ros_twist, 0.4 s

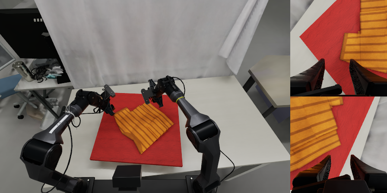R 437 -75 219, 38 27 -88, 82 35 46, 40. L 387 166 207, 42 -21 -88, -74 -65 -19, 49. Camera -100 -50 889, 63 1 -78, -1 -100 -3

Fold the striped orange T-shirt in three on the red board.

right_twist: {linear: {x: 0.027, y: 0.044, z: -0.071}, angular: {x: -0.09, y: 0.07, z: 0.29}}
right_gripper: {position: 0.033}
left_twist: {linear: {x: 0.032, y: -0.035, z: -0.053}, angular: {x: 0.05, y: 0.14, z: -0.15}}
left_gripper: {position: 0.046}
